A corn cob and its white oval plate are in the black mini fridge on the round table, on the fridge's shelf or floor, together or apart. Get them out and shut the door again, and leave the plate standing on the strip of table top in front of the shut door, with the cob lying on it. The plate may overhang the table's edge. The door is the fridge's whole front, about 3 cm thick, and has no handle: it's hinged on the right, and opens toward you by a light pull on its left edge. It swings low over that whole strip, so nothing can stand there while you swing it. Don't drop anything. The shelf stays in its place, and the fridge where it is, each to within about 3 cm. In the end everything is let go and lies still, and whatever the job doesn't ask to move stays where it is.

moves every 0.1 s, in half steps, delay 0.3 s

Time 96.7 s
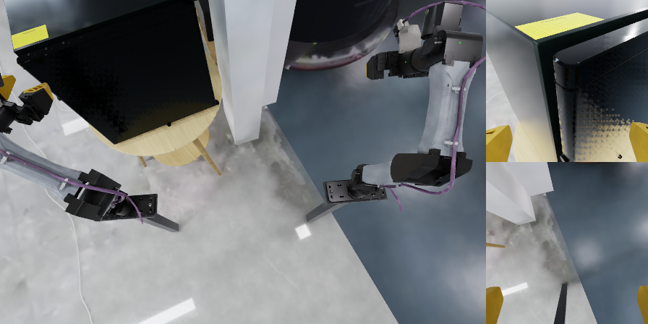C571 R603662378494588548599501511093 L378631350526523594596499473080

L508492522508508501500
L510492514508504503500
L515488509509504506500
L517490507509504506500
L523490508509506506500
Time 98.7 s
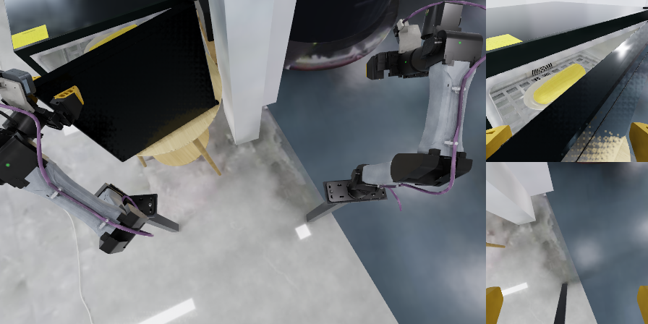C571 R603662378494588548599501511093 L397626345529515595596500471080

L486446565477488504500
L476486567473484501500
L456522573471474513500
L453534569475472526500
L469514547486480530500
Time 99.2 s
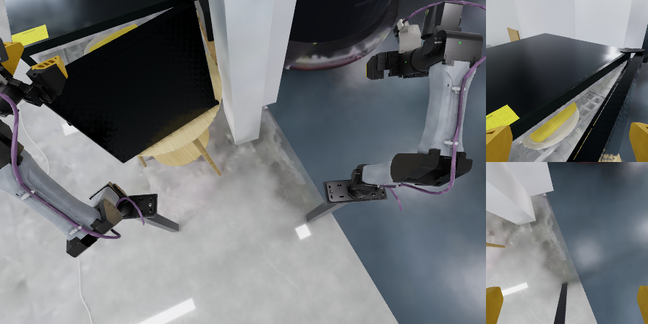C571 R603662378494588548599501511093 L402604349536512592593502463080

L470510541493484537508
L471510539497486540508
L479504535501492541505
L479498527504492533500
L477494524505492529505
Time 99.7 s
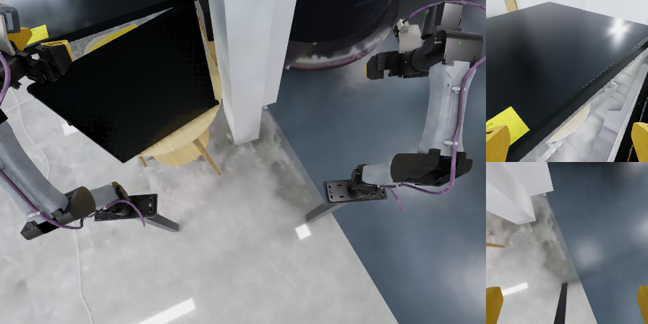C571 R603662378494588548599501511093 L400610361532531590594503466085

L479490525507494528505
L483486525509496528500
L483490525509496526500
L486488524509496526500
L486486524510496524500
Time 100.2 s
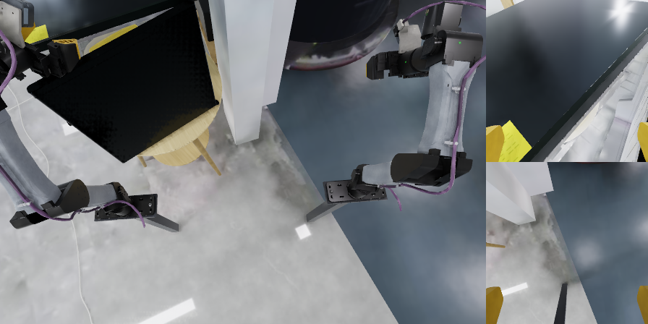C571 R603662378494588548599501511093 L401612366531536588591515462092

L484484521510494522500
L481486517509492518500
L479486513509490516500
L478484510508490514500
L480484511508490512500
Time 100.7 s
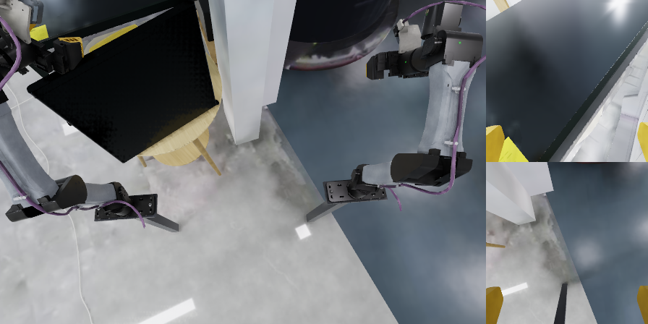C571 R603662378494588548599501511093 L402612369532538587588522458092

L480484511508490512500
L482488509506490509500
L486488508507494507500
L493488507507496505500
L495490505506498503500
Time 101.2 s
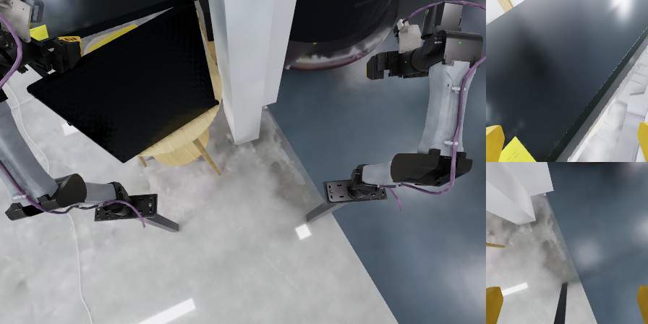C571 R603662378494588548599501511093 L400612369529539588588525460092

L497490504
L500492502
L502494502
hold
hold
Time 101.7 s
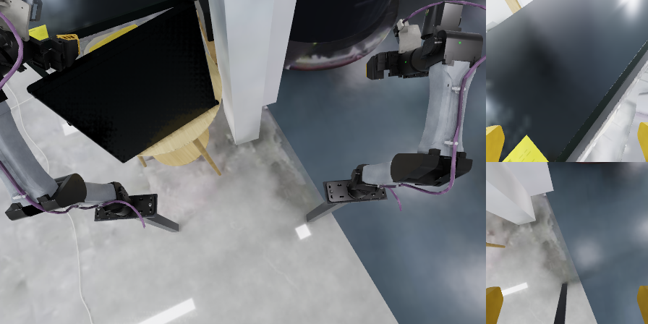C571 R603662378494588548599501511093 L399611370525538589588529463092

hold
hold
L500514502492500501500
L499528506483500503500
L499552506473500505500
L499578504465500504500
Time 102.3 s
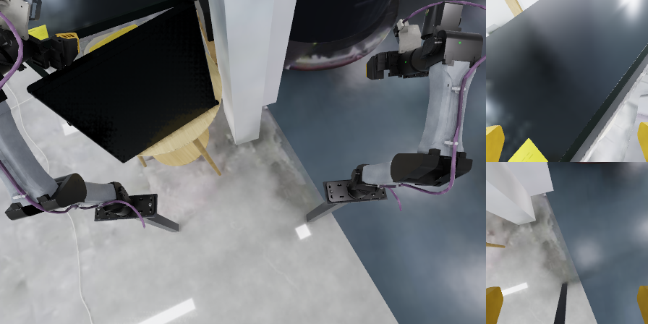C571 R603662378494588548599501511093 L399610370525537589588529463092

L499588494461500503500
L500586490463500503500
L519578471465508500500
L535574453468516496500
L548574440465522494500
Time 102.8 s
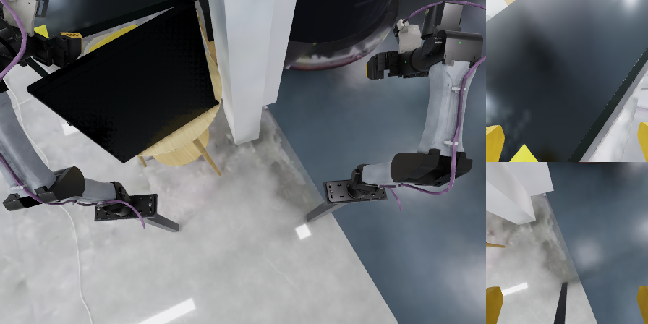C571 R603662378494588548599501511093 L399613373525543587587529461092

L555576433463526491500
L561578430461530489500
L568578427460534487500
L575580424456536484500
L579582423455536482500
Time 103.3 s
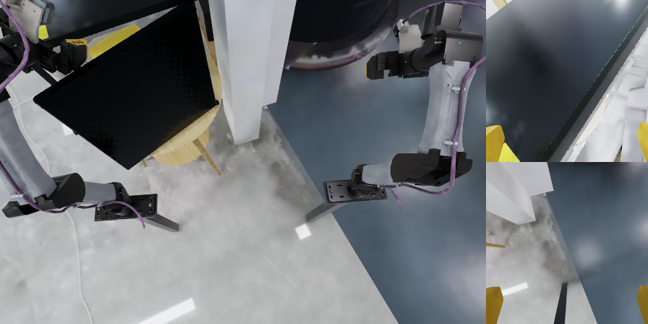C571 R603662378494588548599501511093 L405613368531542585584529455092

L585580426455536482500
L586578428454536484500
L590558441462534485500
L586546451470530488500
L587546459471528493500
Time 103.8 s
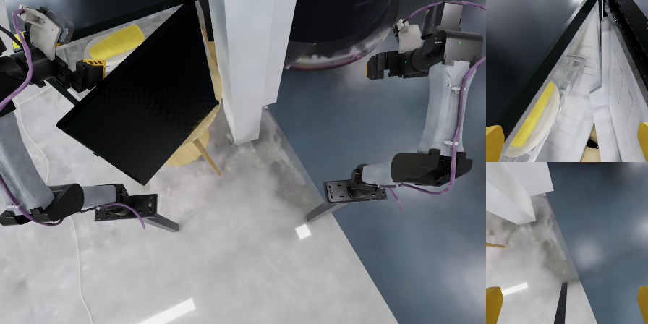C571 R603662378494588548599501511093 L419618359551546573575519436092

L581546466472524495500
L580546476474520499500
L578546486475516504500
L550546495479508506500
L545520500486504501500
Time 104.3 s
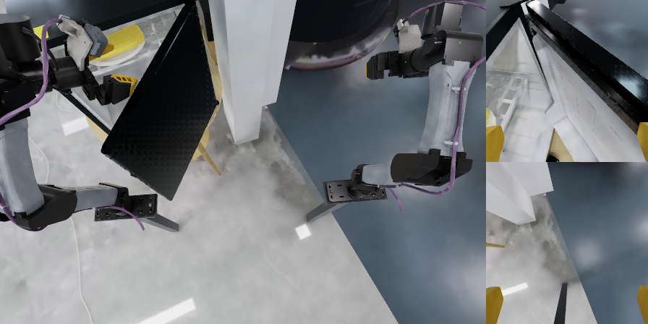C571 R603662378494588548599501511093 L439620351571546554557508418092

L543490496495504493500
L541448487506506481500
L531416485512506470500
L484430487510502469500
L450456485507502473500
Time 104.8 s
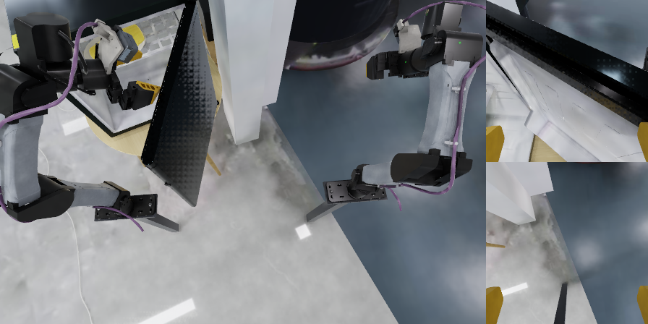C571 R603662378494588548599501511093 L451622349575550543548504412092

L432484482502502478500
L445520470504510480500
L464548465508516481500
L481552468507518485500
L494550475511518486500
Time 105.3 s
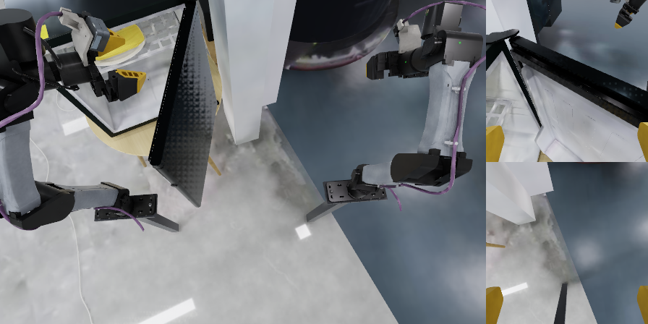C571 R603662378494588548599501511093 L444613350579535551554503416092

L505554483513518486500
L505566485508514487500
L530554483508510489500
L555538479510506492500
L556526482507504493500
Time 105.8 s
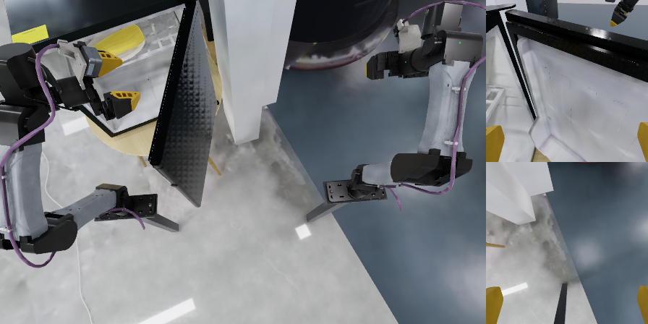C571 R603662378494588548599501511093 L439627346582528549551500414092

L554518494503494494500
L554516504499484494500
L554520504497486495500
L553526510492482497500
L556530516492480499500
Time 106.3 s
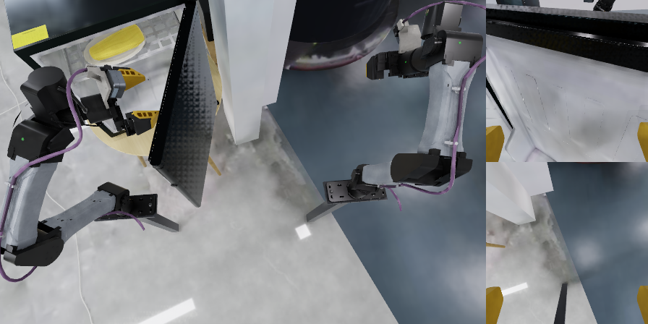C571 R603662378494588548599501511093 L450634340588523542542504409092

L544528516492482499500
L552530516492484499500
L560534517494482499500
L552528514494484499500
L560524519496484499500
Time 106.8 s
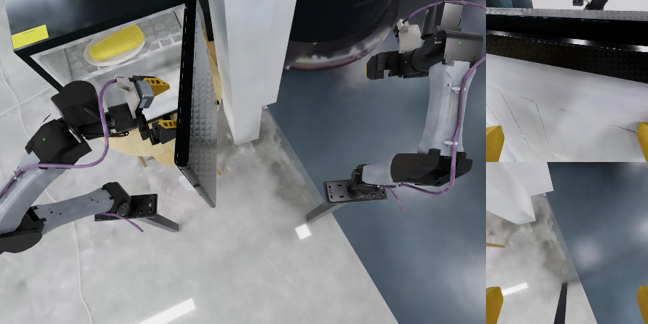C571 R603662378494588548599501511093 L464636337588522542542503409092

L564518528496482497500
L574510528499480494500
L578502528499482492500
L577490532500480488500
L575480536502480486500
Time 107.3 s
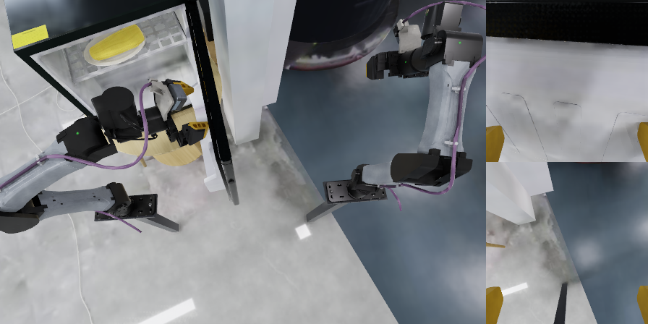C571 R603662378494588548599501511093 L480642338586526545546502411092

L548474529502482486500
L544476536502482488500
L549476545500480488500
L563478554500480488500
L549482545500482488500
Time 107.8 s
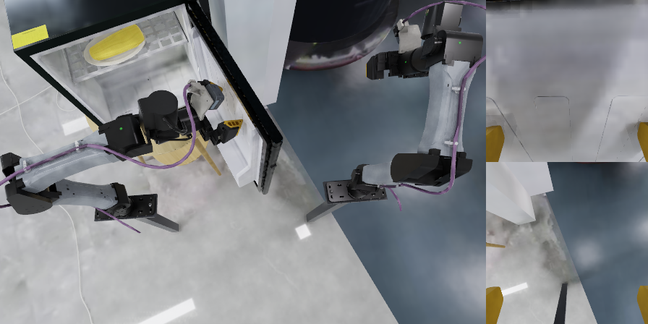C571 R603662378494588548599501511093 L494645341583526550551502414092

L546484549500482490500
L545484553499480492500
L558480563500478490500
L543486553501482492500
L495500548499478494500
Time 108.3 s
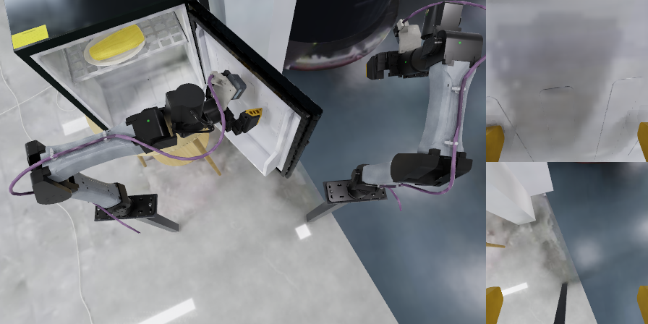C571 R603662378494588548599501511093 L506645349579525557558502419092

L449510546499470496500
L442506538499472496500
L418510536496470497500
L403502529499470496500
L386500524499470494500
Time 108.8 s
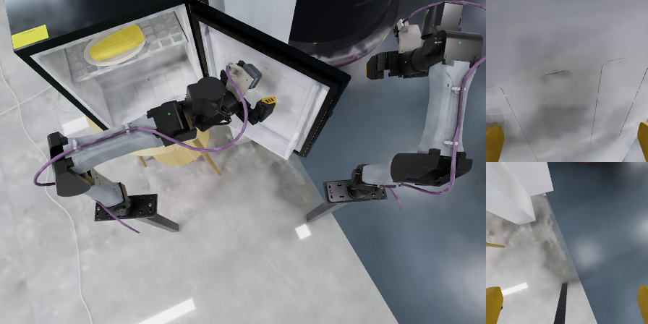C571 R603662378494588548599501511093 L511646357573524564566502425092

L407496520499474494500
L411502518499474496500
L409514518496474499500
L395530520493472503500
L407522518495474503500
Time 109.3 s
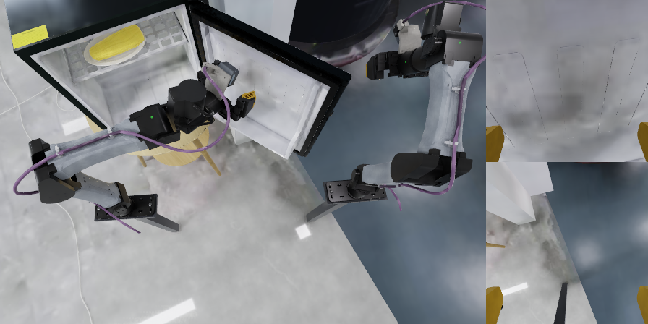C571 R603662378494588548599501511093 L497648360563524574576502435092

L406524513495474503500
L403532509493474507500
L388544510490472508500
L407536510492476509500
L404536503493478507500
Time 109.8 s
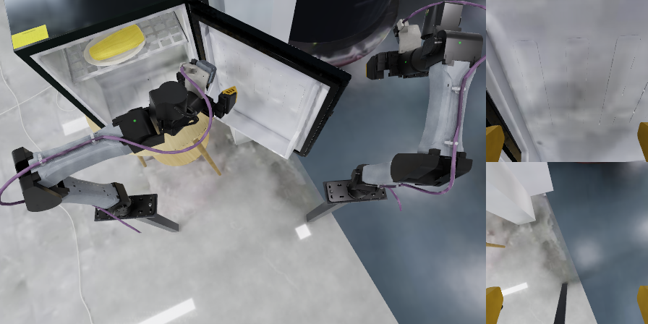C571 R603662378494588548599501511093 L483648362554523581583501444092

L403538497493478507500
L389544494493476507500
L412534494495480505500
L412534492495480505500
L409540488495480507500
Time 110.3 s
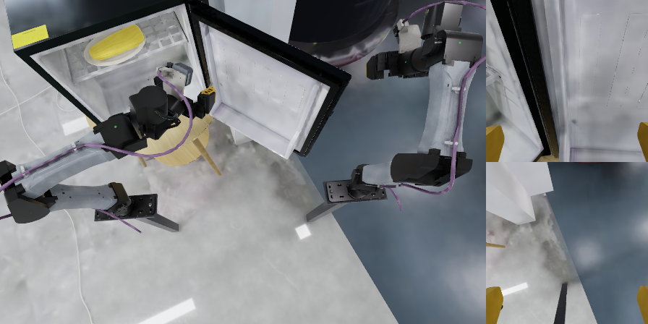C571 R603662378494588548599501511093 L465651363543525587589501455092

L395546485493478507500
L415538489493480507500
L415538489493480505500
L413546486493482507500
L395556483490480508500
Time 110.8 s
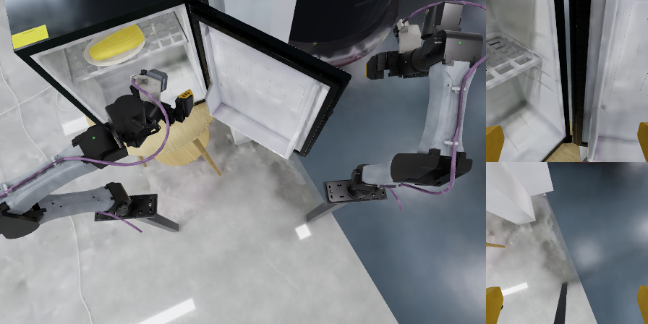C571 R603662378494588548599501511093 L452652360536523590593501462092

L421544486493484507500
L426542483493486507500
L428550483490488508500
L418558481488488510500
L435550480488492508500
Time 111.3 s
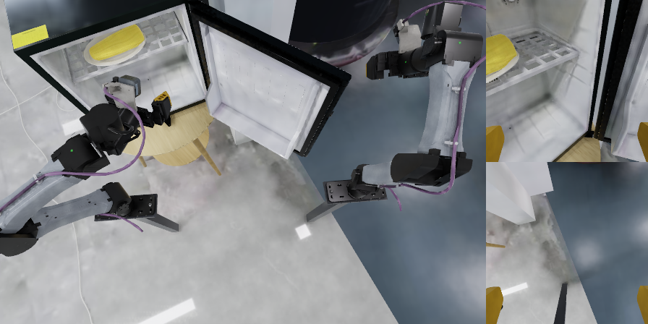C571 R603662378494588548599501511093 L437652358528520594596499472092

L453542481490496508500
L464540485490498510500
L465544490488498512500
L469542490490498510500
L475540489490500508500
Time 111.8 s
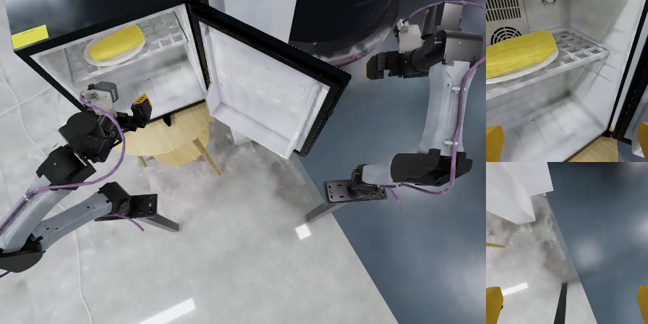C571 R603662378494588548599501511093 L423653355519518597598497482092

L482538489490502508500
L481538491490502508500
L483536491490502508500
L483536491490502508500
L489538492488502508500
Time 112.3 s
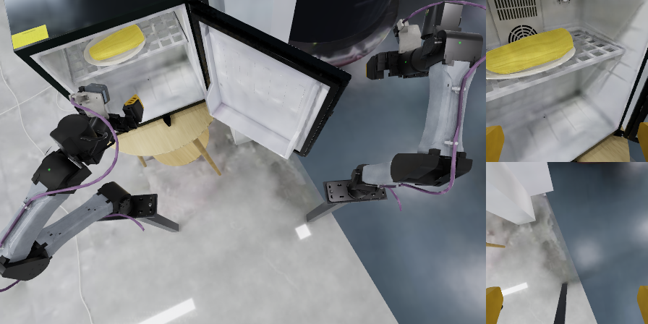C571 R603662378494588548599501511093 L417653354514518597599498486092

L494538491489504506500
L497536491489504506500
L499534492491504506500
L499534494491504506500
L499532494491504506500
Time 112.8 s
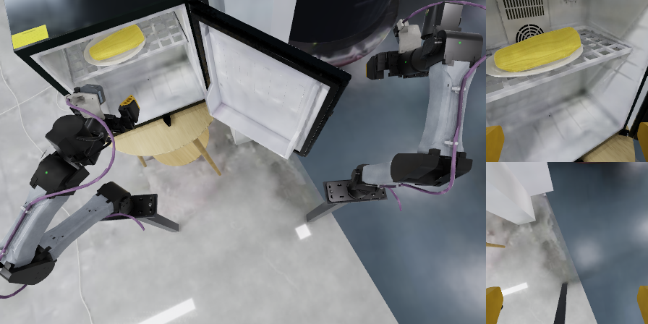C571 R603662378494588548599501511093 L414654354513518597599498487092

L499534494491504506500
L499530496493502505500
L501522496493502503500
L500510498
hold
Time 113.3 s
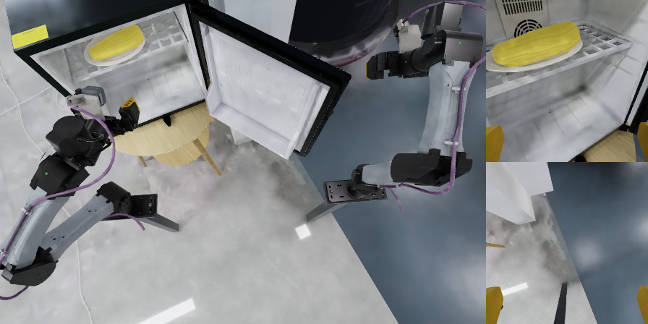C571 R603662378494588548599501511093 L414656353514521597599500486092

hold
L498496500
L498496502
L500496500
L500496500
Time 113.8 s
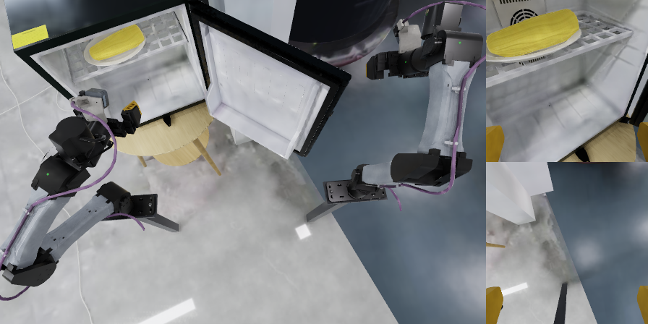C571 R603662378494588548599501511093 L414658353514523596599501485092

L502496500
L500496500
L502496500
L500496500
L500496500
L500496500
L500496500
L500496500
L500496500
hold
L501486506501504508500
L500476512501506518500
L499474518496510532490
L498482522493514541490
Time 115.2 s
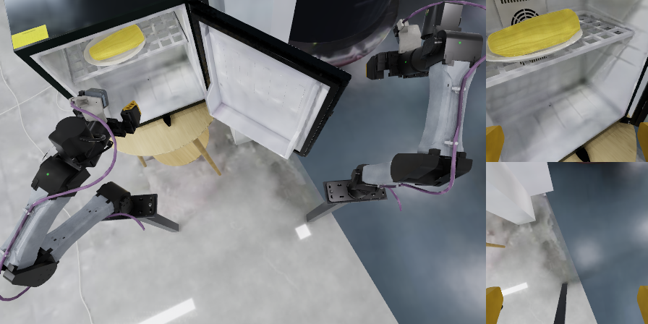C571 R603662378494588548599501511093 L414658353514523596599501486092

L498496522487518548489
L500506520484520552494
L503506519484522552491
L501506518486522552493
L499504518486520552490
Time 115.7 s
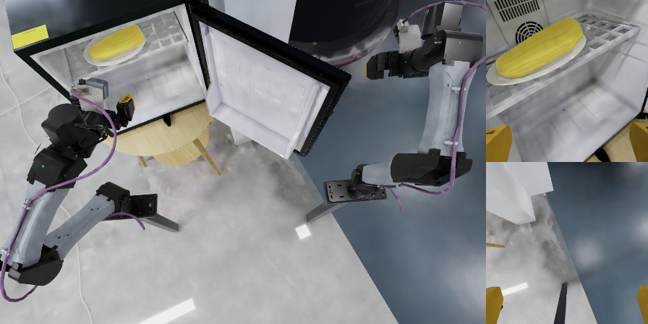C571 R603662378494588548599501511093 L413654357512527595597519482079

L497502516486520552494
L497502518486520552491
L493504517484518552493
L489504518484516554490
L487504518484514554494
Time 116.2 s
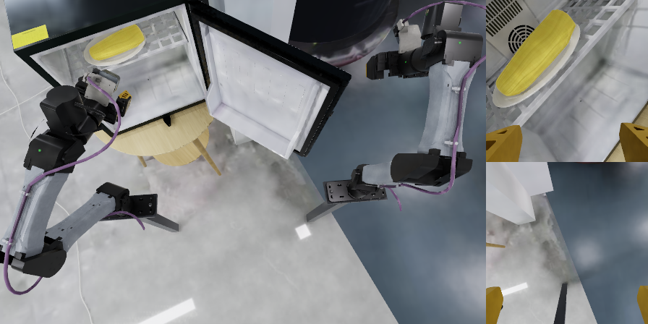C571 R603662378494588548599501511093 L413653362511538592584545471064

L483504517486512554491
L481504517486512554493
L476502518486510554490
L476500522486510556494
L475506528486508554492
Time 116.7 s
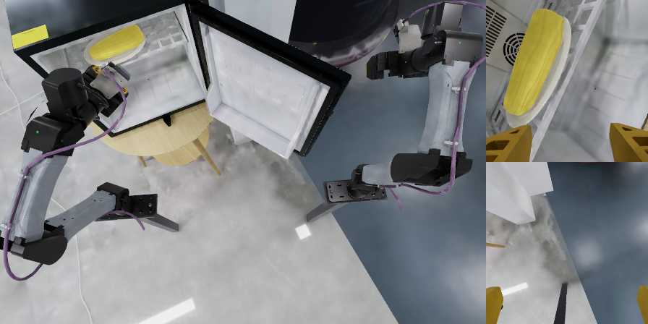C571 R603662378494588548599501511093 L413652366508547588564565459050

L474508530487506550494
L475508526488504543500
L478508522490504535495
L479510516491502527495
L479512515492502523500
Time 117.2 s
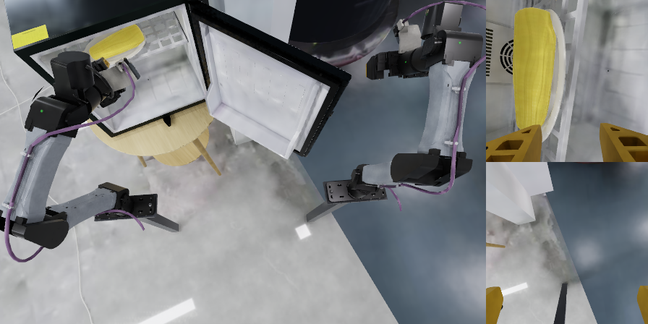C571 R603662378494588548599501511093 L413654373500555583536578448037

L481512515492502521500
L483512515492502519500
L487510516493502517500
L488504512496500513500
L486500510498498510500
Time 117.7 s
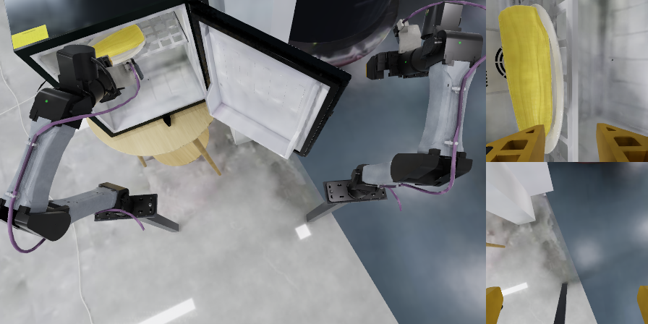C571 R603662378494588548599501511093 L412656376497558581525579444032

L485498505499496508500
L485496505499494506500
L485496505499494506500
L485496505499494504500
L487500504497496504500
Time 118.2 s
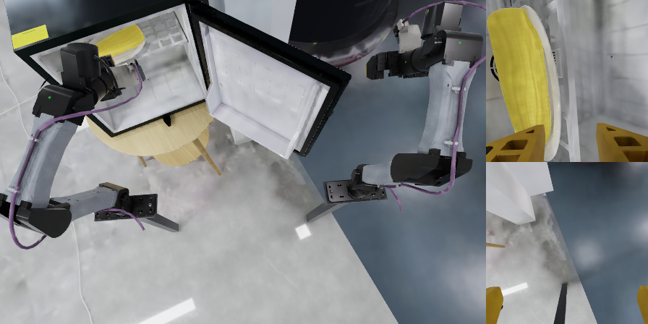C571 R603662378494588548599501511093 L412657377497559580520579442032

L492504501
L496504499
L498504498
hold
hold
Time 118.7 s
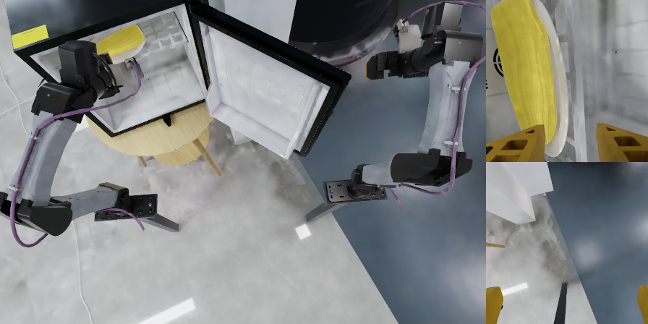C571 R603662378494588548599501511093 L411656378494559580520580443032

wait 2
L502498513504500499500
L505496527507502497500
L507496538507504497500
L510494545507504495500
R485502503505490505500 L512486545509506494500
